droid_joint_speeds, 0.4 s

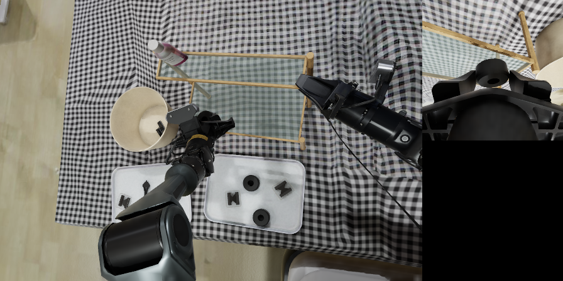R joints 41 161 -115 -27 -43 111, 483 223 367, 51 86 -1, 0 1 100, 9. L joints 22 137 -59 0 -18 1, 430 464 207, 56 21 -80, -36 93 -1, 52. Camera 296 211 931, 11 31 -95, 8 -95 -30

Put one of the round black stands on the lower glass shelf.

[0.00, 0.00, 0.00, 0.00, 0.00, 0.00, 1.00, -0.01, 0.29, -0.82, 0.02, 0.51, -0.04, 0.55]
